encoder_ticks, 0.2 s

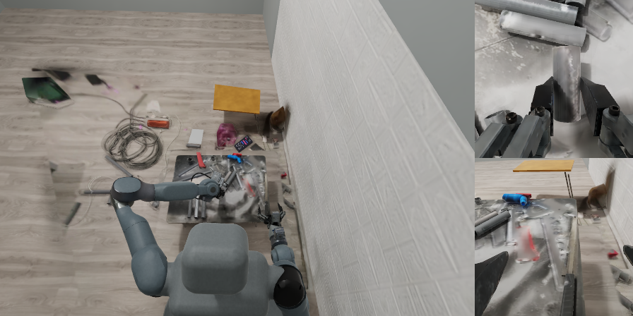R joints -102 70 30 127 15 -12 2, 409 -211 119, 94 14 -32, 15 -99 -1, 101. L joints -24 -56 84 -102 -135 21 -53, 492 57 52, 33 -10 -94, -30 -95 -1, 24. Camera -81 -47 1403, 51 1 -86, 3 -100 1
883,2847,2388,3493,2224,1906,2076,101,1773,1410,2998,885,510,2292,1450,24

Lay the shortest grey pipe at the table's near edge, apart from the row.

883,2847,2388,3493,2224,1906,2076,101,1812,1314,2963,849,418,2111,1297,13
